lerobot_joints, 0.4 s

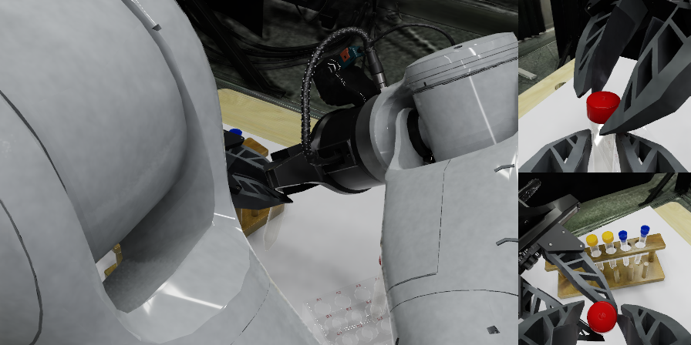R joints -96 -47 90 -116 8 43 66, 350 -142 230, 23 69 -69, 89 -44 -14, 30. L joints 94 -75 -54 -110 3 30 -28, 346 -130 202, 43 -80 -42, -88 -47 0, 15. Camera -148 -386 752, 63 36 -69, 49 -87 0
{"right_j1.pos": -96.1, "right_j2.pos": -47.4, "right_j3.pos": 89.7, "right_j4.pos": -116.3, "right_j5.pos": 8.3, "right_j6.pos": 42.9, "right_j7.pos": 65.8, "right_grip.pos": 38, "left_j1.pos": 94.0, "left_j2.pos": -75.3, "left_j3.pos": -54.2, "left_j4.pos": -110.3, "left_j5.pos": 3.3, "left_j6.pos": 30.1, "left_j7.pos": -28.0, "left_grip.pos": 19}

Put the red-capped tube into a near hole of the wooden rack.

{"right_j1.pos": -97.1, "right_j2.pos": -46.4, "right_j3.pos": 91.7, "right_j4.pos": -117.0, "right_j5.pos": 9.1, "right_j6.pos": 42.9, "right_j7.pos": 66.8, "right_grip.pos": 38, "left_j1.pos": 94.0, "left_j2.pos": -75.3, "left_j3.pos": -54.2, "left_j4.pos": -110.3, "left_j5.pos": 3.3, "left_j6.pos": 30.1, "left_j7.pos": -28.0, "left_grip.pos": 0}
